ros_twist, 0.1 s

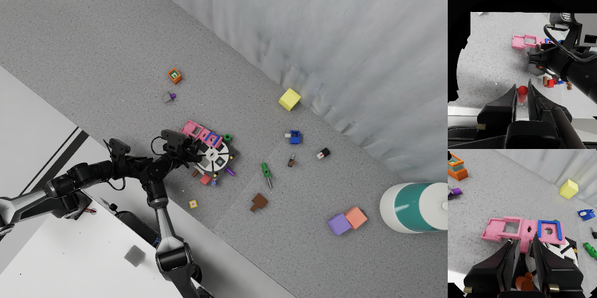R 427 61 78, 79 -4 -62, 24 -90 37, 28. L 273 143 110, 68 -36 -64, 7 -84 54, 16. Camera 274 -165 1503, 13 9 -99, 61 -79 1

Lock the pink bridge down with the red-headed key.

right_twist: {linear: {x: -0.002, y: 0.003, z: 0.001}, angular: {x: 0.00, y: 0.00, z: 0.00}}
right_gripper: {position: 0.027}
left_twist: {linear: {x: 0.000, y: 0.000, z: 0.000}, angular: {x: 0.00, y: 0.00, z: 0.00}}
left_gripper: {position: 0.000}
